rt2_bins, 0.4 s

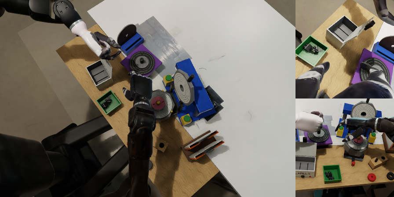R 466 92 194, -26 67 -69, 76 58 28, 49, tips -19 75 183, -19 139 191, -27 87 128, -44 92 126, -64 97 121. L 503 195 249, 89 -37 -25, -44 -81 -38, 9, tips -2 109 161, -4 145 167, 13 111 115, 30 104 112, 46 110 111. Camera 399 -187 917, 13 24 -96, 85 -52 -1

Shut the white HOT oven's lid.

0 128 165 122 145 130 129 141 128 128 128 128 128 128 128 128 128 128 128 128 128 128 128 130 140 137 120 131 134 216 128 128 128 128 128 128 128 128 128 128 128 128 128 128 128
